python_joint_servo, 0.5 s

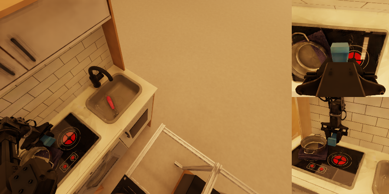R joints 2 19 10 1 60 -4, 346 13 72, -1 1 -100, 10 -100 -1, 29. Camera 10 -137 567, 29 -36 -88, -78 -62 0
arm.servo_j([0.031, 0.333, 0.168, 0.009, 1.047, -0.068])
arm.gripper.move(0.029)

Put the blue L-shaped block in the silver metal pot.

arm.servo_j([0.225, 0.240, 0.289, 0.012, 1.013, 0.064])
arm.gripper.move(0.000)
